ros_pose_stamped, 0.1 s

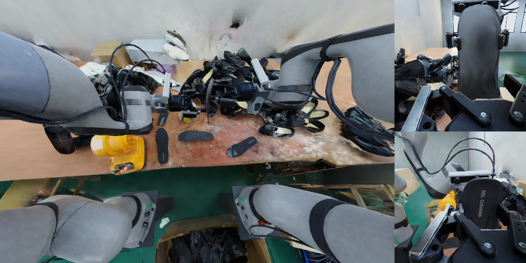R 419 -69 377, 6 100 -5, 100 -6 -3, 59. L 419 -58 318, 1 -100 1, -100 -1 1, 87. Camera 66 6 701, 47 -4 -88, -5 -100 2
right_pose: {position: {x: 0.4190, y: -0.0691, z: 0.3766}, orientation: {x: -0.535, y: -0.488, z: -0.493, w: 0.482}}
right_gripper: {position: 0.0592}
left_pose: {position: {x: 0.4190, y: -0.0577, z: 0.3182}, orientation: {x: 0.504, y: -0.493, z: 0.500, w: 0.503}}
left_gripper: {position: 0.0875}

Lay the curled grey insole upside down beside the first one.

right_pose: {position: {x: 0.4190, y: -0.0691, z: 0.3766}, orientation: {x: -0.535, y: -0.489, z: -0.492, w: 0.482}}
right_gripper: {position: 0.0424}
left_pose: {position: {x: 0.4196, y: -0.0697, z: 0.3192}, orientation: {x: 0.509, y: -0.489, z: 0.492, w: 0.510}}
left_gripper: {position: 0.0880}
